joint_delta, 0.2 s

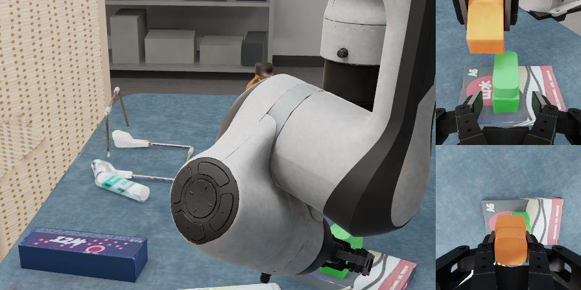R joints 25 -18 21 -166 17 153 100, 261 -3 126, 4 7 -100, -91 42 0, 29. L joints -14 15 6 -152 -64 119 121, 269 60 50, -37 -73 -58, -90 44 2, 58. Camera 307 754 481, 14 -91 -38, -99 -15 0

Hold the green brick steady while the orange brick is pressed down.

R508532515510513530519471 L505524499510485502524501
